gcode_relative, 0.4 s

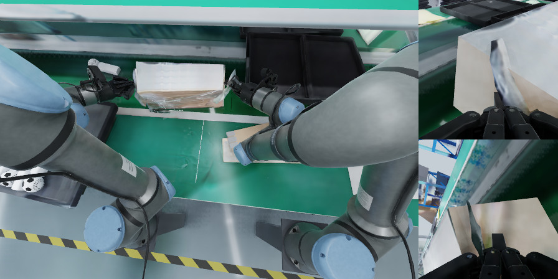R 563 12 144, 64 67 -39, -6 -45 -89, 0. L 540 382 142, 63 -66 -40, -72 -70 0, 0. Camera 73 -6 758, 36 10 -93, 11 -99 -6

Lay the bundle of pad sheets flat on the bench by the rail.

T1 G91 G1 X-10.3 Y6.2 Z1.0 A0.1 B-0.3 C0.4 S0.0
T2 G91 G1 X-8.5 Y6.2 Z1.1 A0.3 B-0.5 C0.6 S0.0
